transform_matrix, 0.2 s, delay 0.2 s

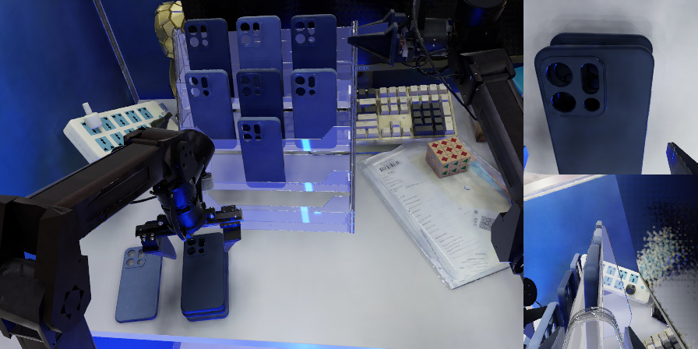R 578 -32 301, 6 100 5, 95 -5 -30, 41. L 318 234 73, 0 0 -100, 16 -99 0, 87. Camera -121 2 766, 65 15 -74, 9 -99 -12
right matrix: 0.298 0.952 0.064 0.578 -0.063 -0.048 0.997 -0.032 0.952 -0.301 0.046 0.301; gripper: 0.041
left matrix: 0.986 0.164 -0.003 0.318 0.164 -0.986 0.000 0.234 -0.003 -0.001 -1.000 0.073; gripper: 0.087

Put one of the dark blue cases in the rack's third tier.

right matrix: 0.298 0.952 0.067 0.579 -0.064 -0.050 0.997 -0.031 0.952 -0.301 0.046 0.301; gripper: 0.026
left matrix: 0.988 0.156 -0.003 0.315 0.156 -0.988 0.000 0.234 -0.003 0.000 -1.000 0.057; gripper: 0.088
